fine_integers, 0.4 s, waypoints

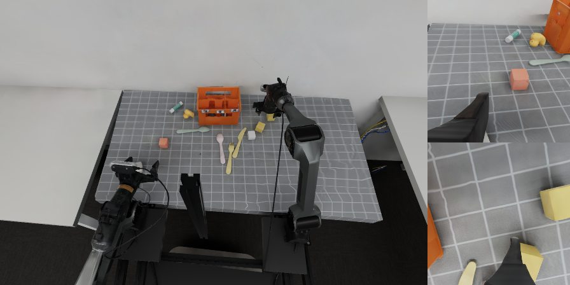R 484 -215 78, 23 -3 -97, -17 -99 -1, 60. L 174 277 145, 92 -13 -36, -12 -99 7, 100. Camera -165 -7 941, 49 3 -87, 7 -100 1
48372,-21452,7849,30990,-2612,3635,5972,17415,27723,14478,24946,-842,16944,9960

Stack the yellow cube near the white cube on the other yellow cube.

45229,-19462,9049,30073,-5989,3863,5992,17416,27721,14482,24943,-841,16945,9960
